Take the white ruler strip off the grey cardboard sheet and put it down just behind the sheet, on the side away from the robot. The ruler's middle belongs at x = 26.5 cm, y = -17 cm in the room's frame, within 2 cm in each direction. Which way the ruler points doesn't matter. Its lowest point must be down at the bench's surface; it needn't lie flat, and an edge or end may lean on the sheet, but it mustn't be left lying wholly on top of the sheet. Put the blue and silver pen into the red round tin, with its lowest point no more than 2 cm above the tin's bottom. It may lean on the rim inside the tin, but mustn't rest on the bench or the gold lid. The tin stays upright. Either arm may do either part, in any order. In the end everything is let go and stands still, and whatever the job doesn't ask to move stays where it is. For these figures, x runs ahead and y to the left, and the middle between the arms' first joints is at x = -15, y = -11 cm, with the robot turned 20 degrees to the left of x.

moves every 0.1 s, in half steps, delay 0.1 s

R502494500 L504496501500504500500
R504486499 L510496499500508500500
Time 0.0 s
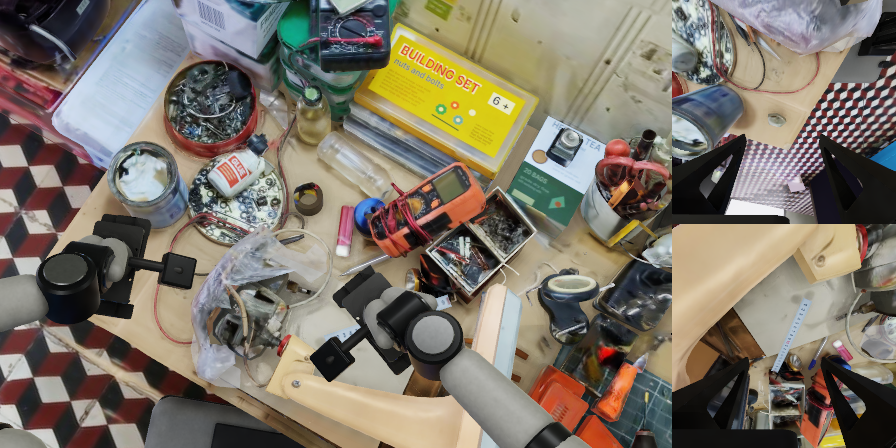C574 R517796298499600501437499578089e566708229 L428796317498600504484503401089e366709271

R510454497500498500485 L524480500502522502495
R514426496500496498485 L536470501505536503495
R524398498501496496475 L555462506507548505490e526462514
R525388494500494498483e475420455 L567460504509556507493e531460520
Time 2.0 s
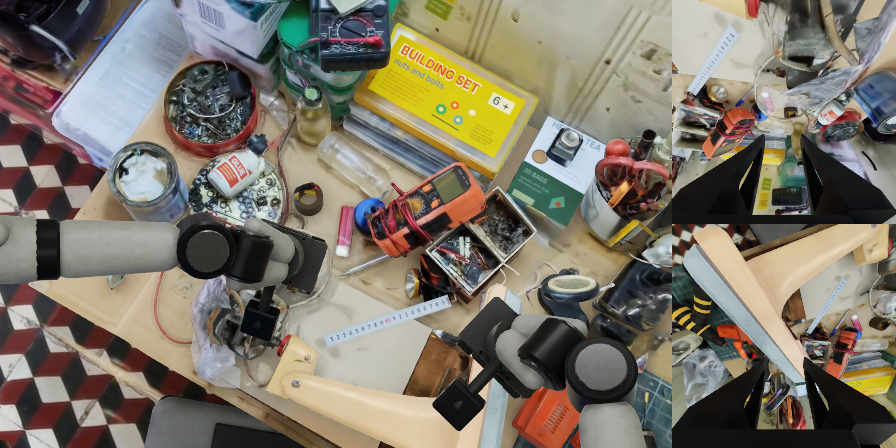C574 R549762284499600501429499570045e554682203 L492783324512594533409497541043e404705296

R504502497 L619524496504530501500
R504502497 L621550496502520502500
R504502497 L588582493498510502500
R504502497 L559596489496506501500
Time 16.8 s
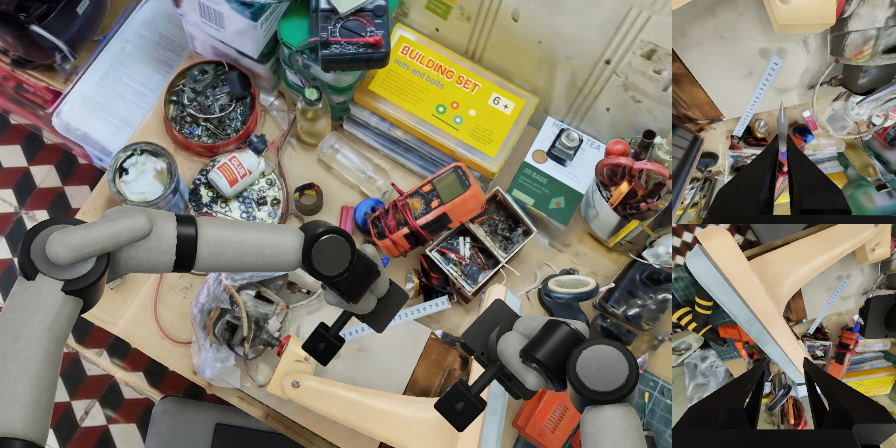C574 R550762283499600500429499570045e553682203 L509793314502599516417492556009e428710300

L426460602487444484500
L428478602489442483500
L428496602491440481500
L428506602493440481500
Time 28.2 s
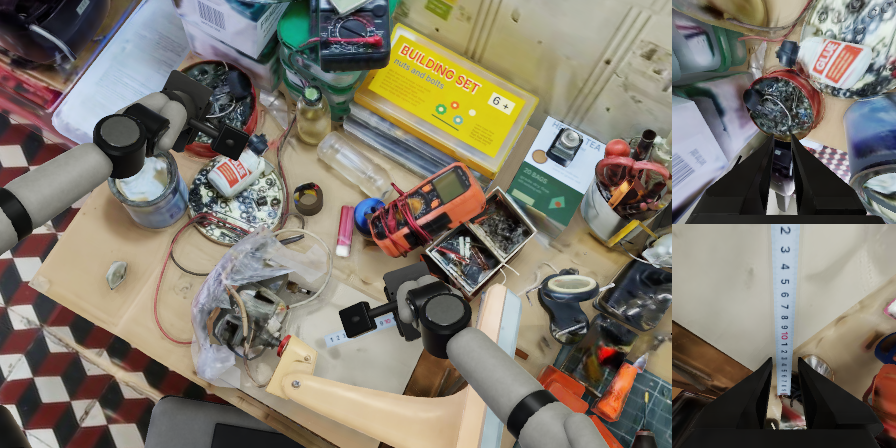C574 R529821308500600500468500595031e564721241 L449801382514591539453541422021e394721296

hold
R500500498
R500498498
R500494498
R502494498
R500494498
R502496498500500500495
R502496498500500500495
R502496498500500500492
R502496500500500500492
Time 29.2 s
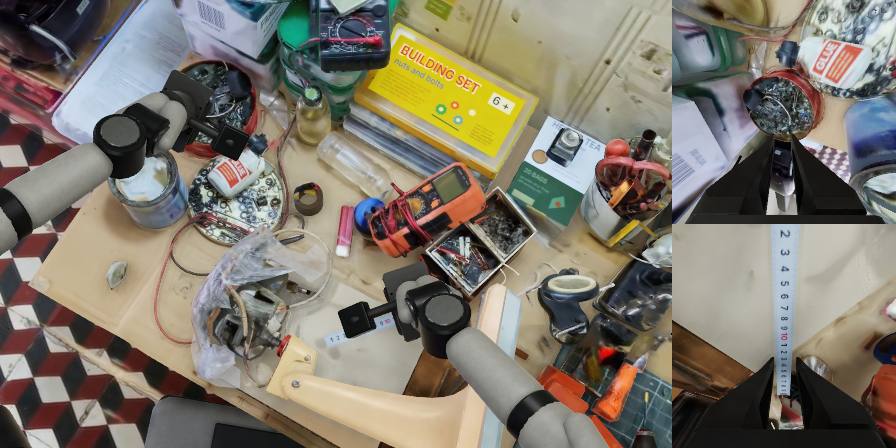C574 R529821308499600500468500595024e564721241 L449801382514591539453541422021e394721296

R502496498500500500492
R502496500500500500492
R502496500500500500492
R502498500500500500495
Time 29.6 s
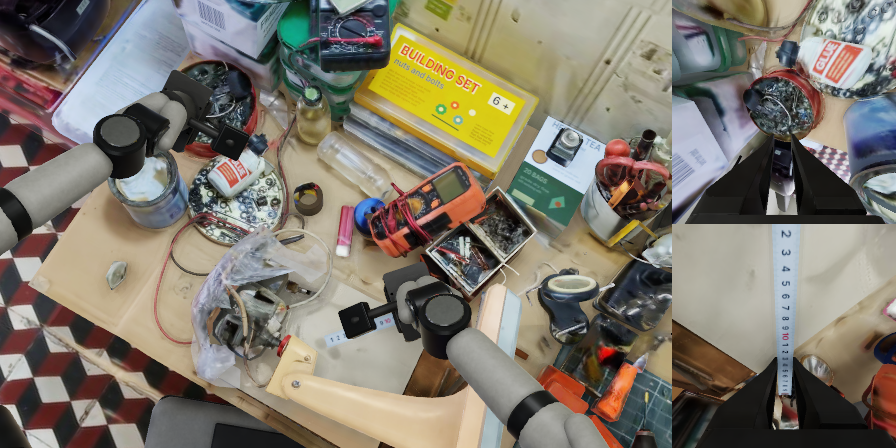C574 R529821308499600500468500595018e564721241 L449801382514591539453541422021e394721296

R502498500500500500495
R502498500500500500506
hold
hold
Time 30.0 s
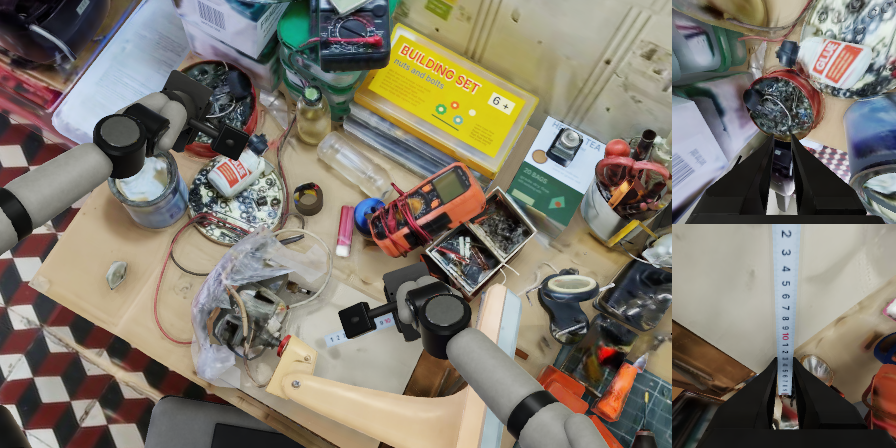C574 R529821308499600500468500595018e564721241 L449801382514591539453541422021e394721296

hold
hold
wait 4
R500492500
R498484500
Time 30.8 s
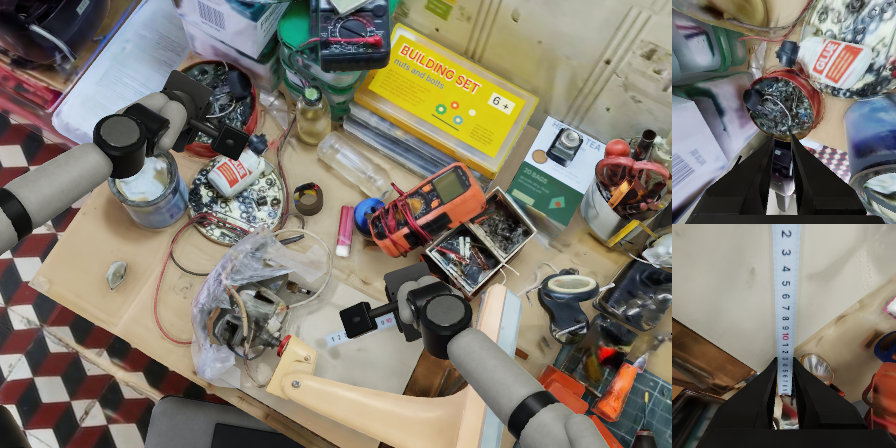C574 R530821308500600500468500595018e564720240 L449801382514591539453541422021e394721296

R500472500500516498500
R500468500499530496500
R506476499499542492500
R508486499497550492500
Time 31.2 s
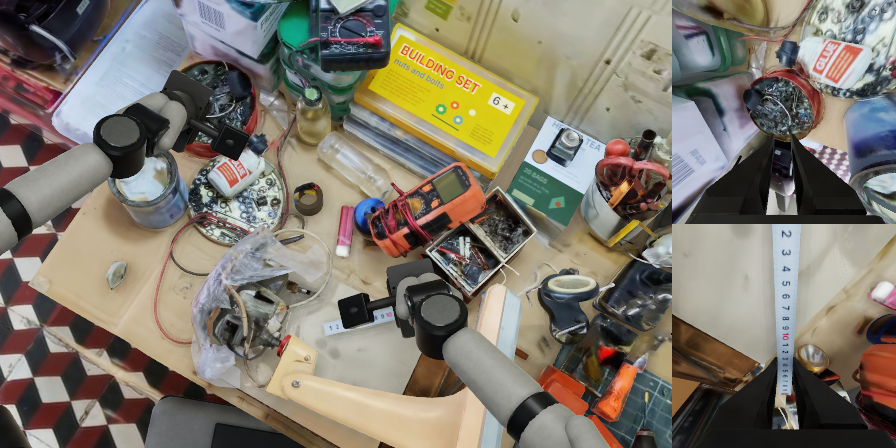C574 R531815309503600501486499599018e564719240 L449801382514591539453541422021e394721296

R506494497497552492500
R498496500499550494500
R496498503499548496500
R499500504499548496500
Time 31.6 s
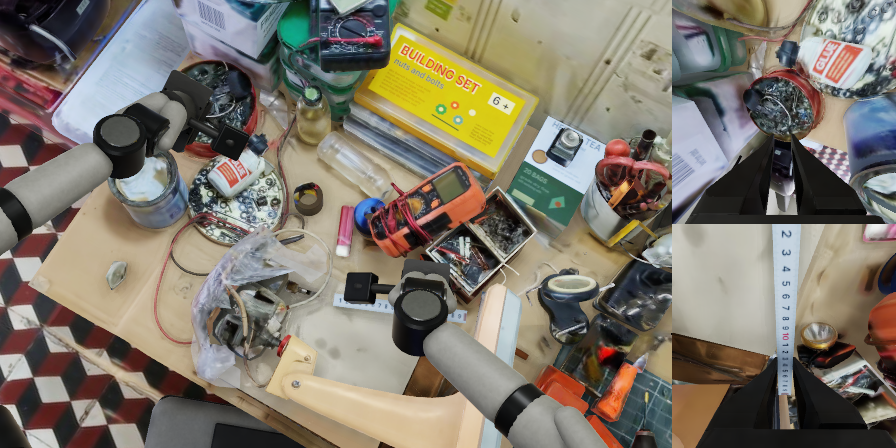C574 R534814308509600497524500597018e563721243 L449801382514591539453541422021e394721296

R496504503499538496500
R496508501498528498500
R496506499498518500500
R498504498500510500500
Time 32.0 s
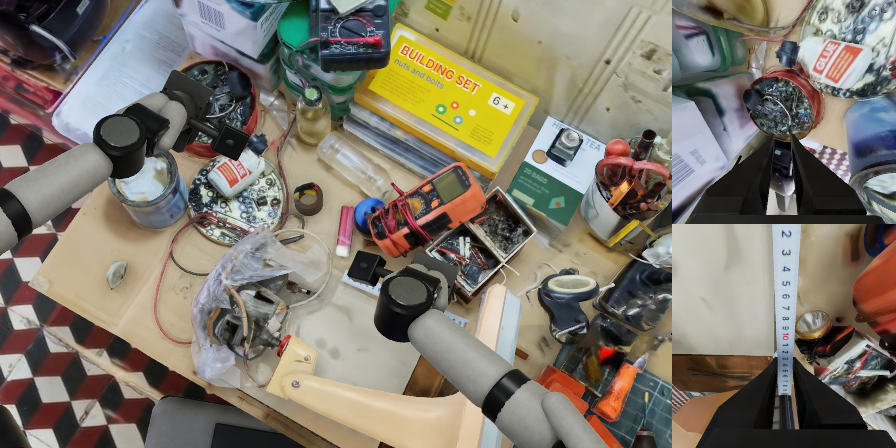C574 R535813309511599495544499590018e562725246 L449801382514591539453541422021e394721296

R494506499
R492506499
R492504499
R494502499
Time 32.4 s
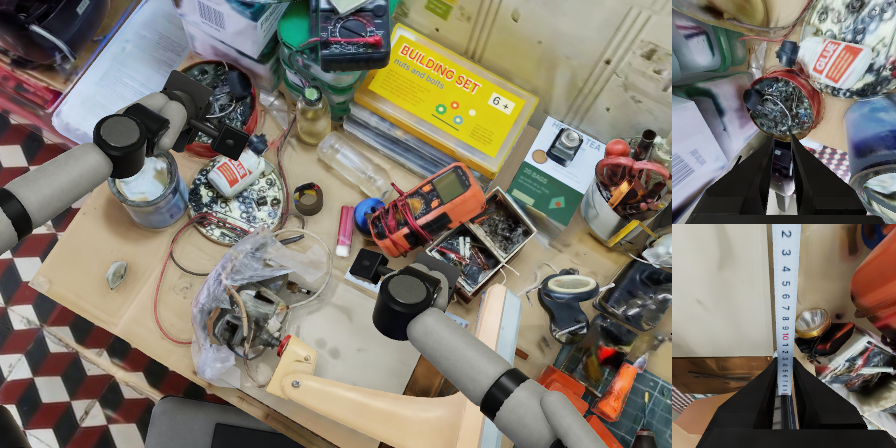C574 R535814309512599495545499589018e562726246 L449801382514591539453541422021e394721296

R494502499
R494502499
R494502499
R494502499
R494502499
R494502499
R496502501
hold
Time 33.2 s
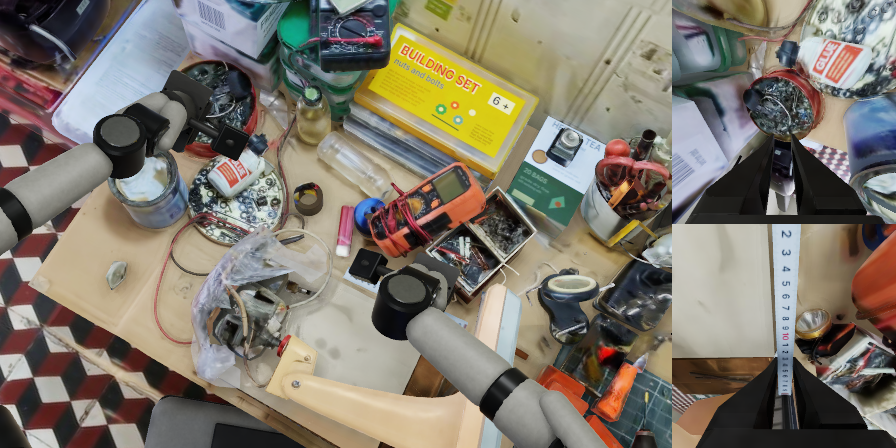C574 R535814308511599495546499589018e562726247 L449801382514591539453541422021e394721296

hold
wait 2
R498504500498500498500
R496506501497500496500
R496510503495502491500
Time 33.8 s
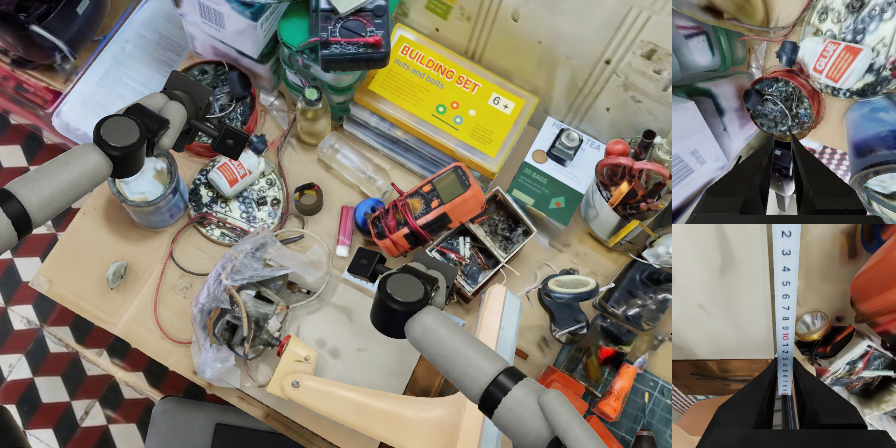C574 R534815309511599494546500589018e561727248 L449801382514591539453541422021e394721296

R499514504494502485500
R495514509496502486500
R492514511496502488500
R497512509497500490500
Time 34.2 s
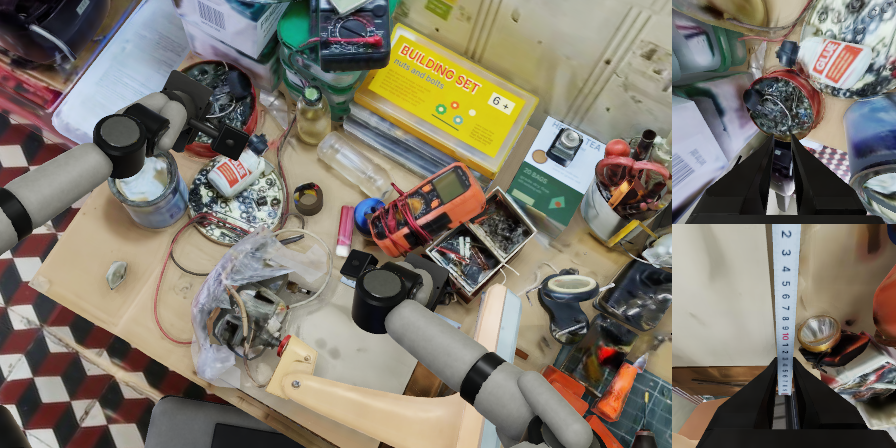C574 R533819309520597489548500588018e558730253 L449801382514591539453541422021e394721296

R497510507
R503504506
R507502505
R507500503
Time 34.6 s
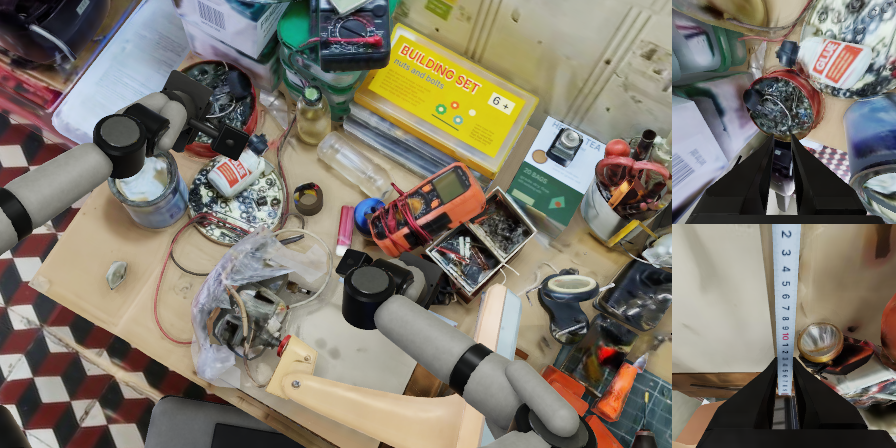C574 R532820309521597488548501588018e556731256 L449801382514591539453541422021e394721296

R504500501
hold
hold
hold
hold
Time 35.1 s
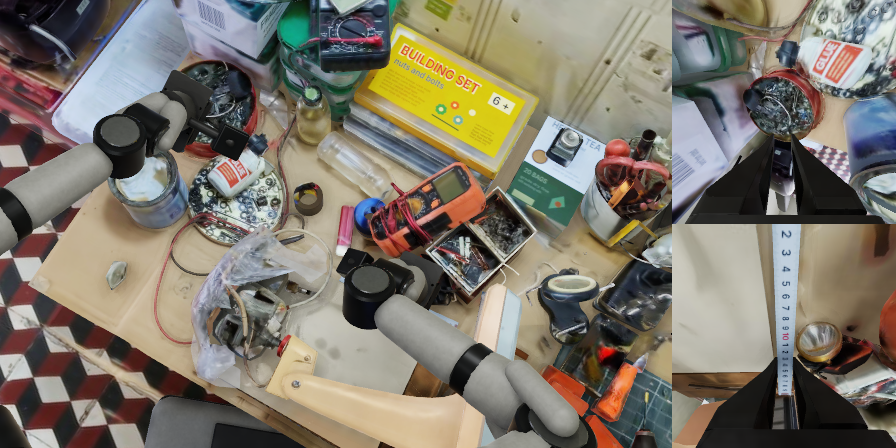C574 R532820309522597488548500588018e556731256 L449801382514591539453541422021e394721296

hold
hold
hold
R500500500500500500514
R500500500500500500507
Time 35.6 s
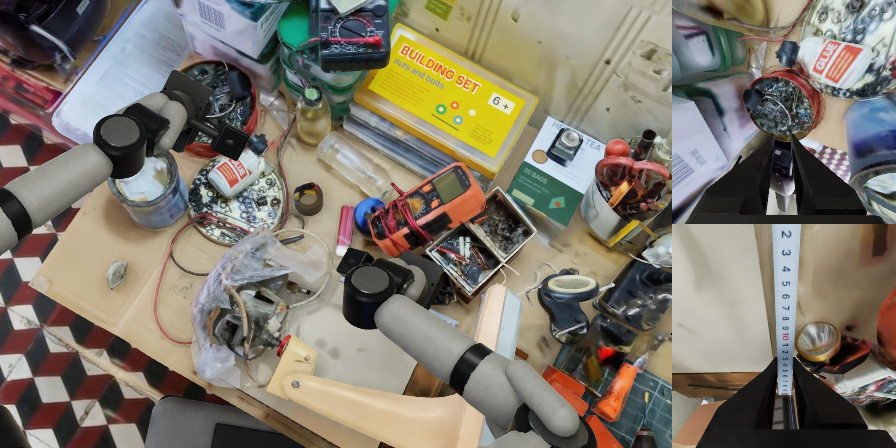C574 R533820309522597488548500588022e556731256 L449801382514591539453541422021e394721296

hold
hold
hold
hold
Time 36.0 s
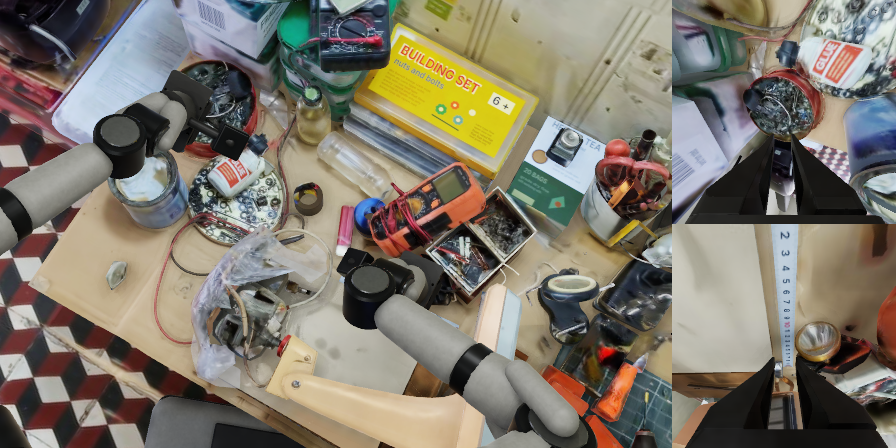C574 R533820309522597488548500588026e556731256 L449801382514591539453541422021e394721296

hold
R502494500
R502486500
R504458497503500504500
R508430497505502507500
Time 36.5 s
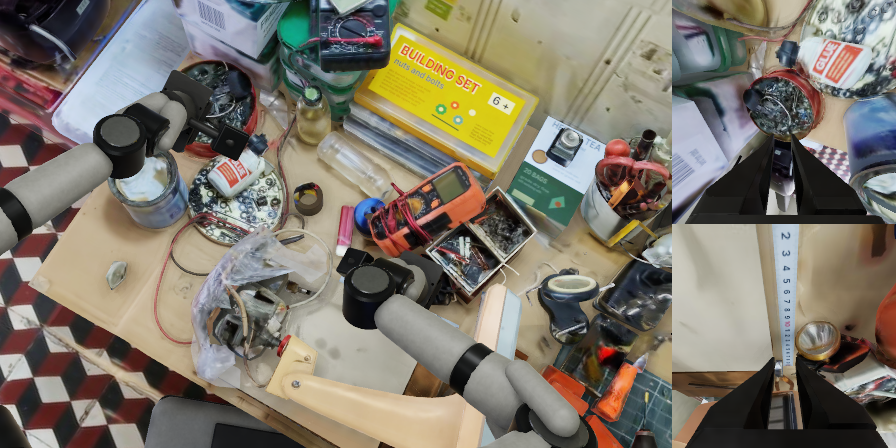C574 R532818309521597489547500588026e558728254 L449801382514591539453541422021e394721296

R514418496508502515500
R514418500511502519500
R513438494508502515500
R508458489506502511500
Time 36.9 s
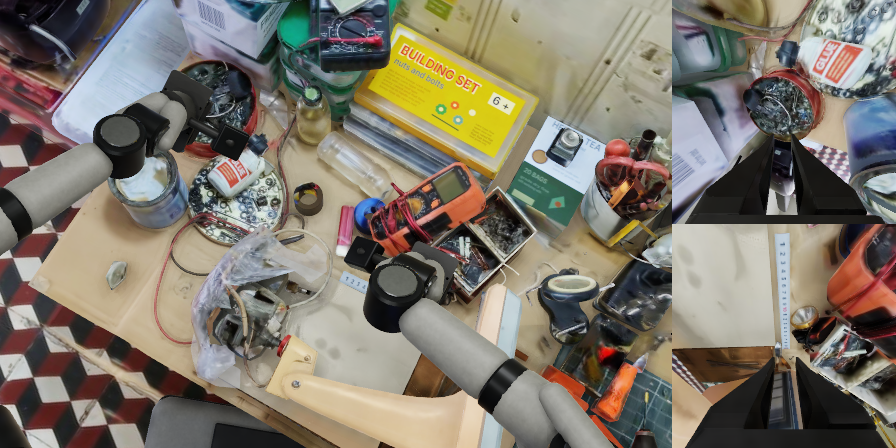C574 R534801310510599496548499588026e562720246 L449801382514591539453541422021e394721296

R502480490501500508500
R503492491
R501496496e499484496
R499496496e500486498
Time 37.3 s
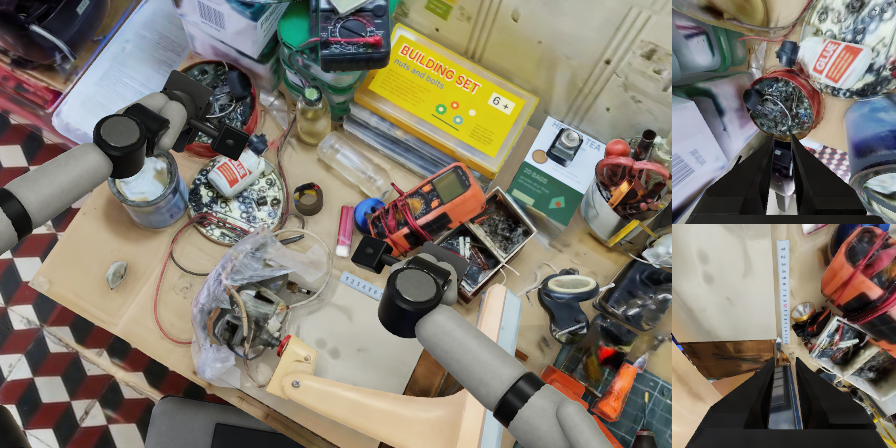C574 R534799308507600496548500588026e564717243 L449801382514591539453541422021e394721296

R502494502
R498496502
hold
hold
R500496502
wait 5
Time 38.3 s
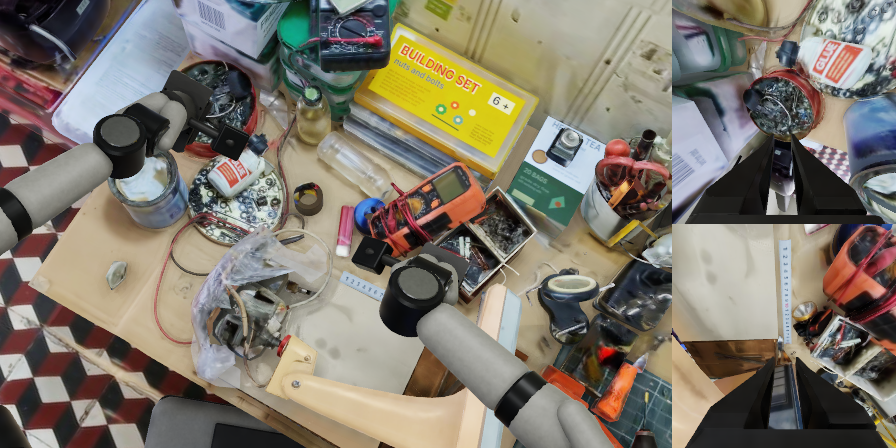C574 R534799308507600496548500588026e564716243 L449801382514591539453541422021e394721296

hold
hold
hold
hold
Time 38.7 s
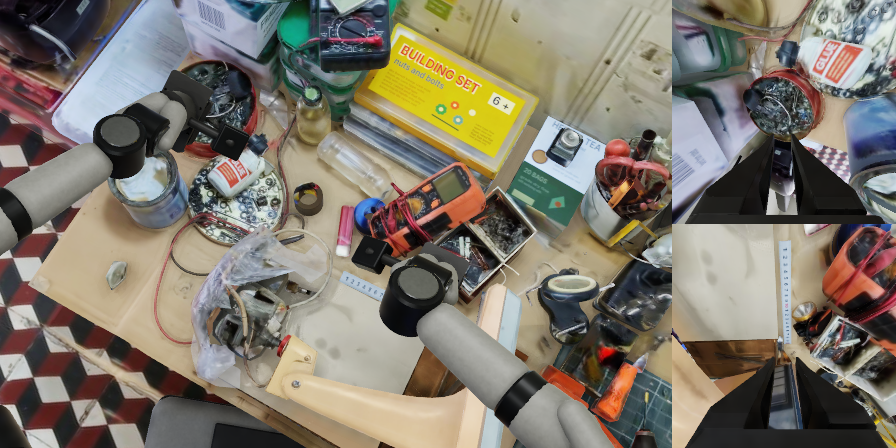C574 R534799308507600496548500588026e564716243 L449801382514591539453541422021e394721296

hold
hold
hold
hold
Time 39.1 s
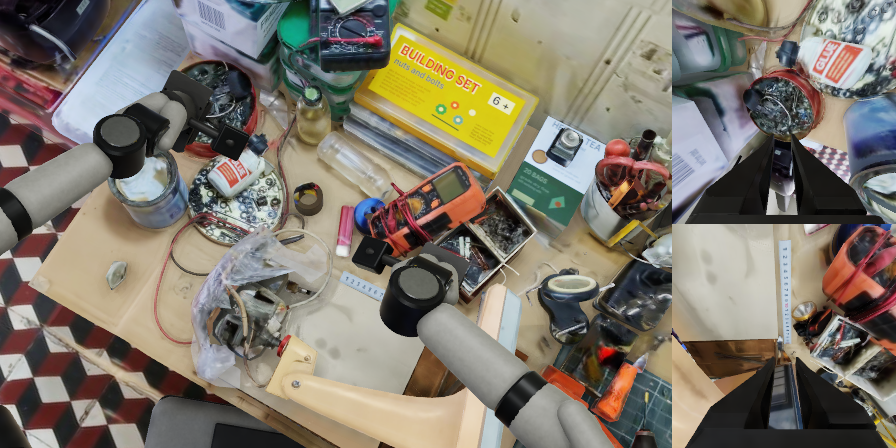C574 R534799308507600496548500588026e564716243 L449801382514591539453541422021e394721296

done
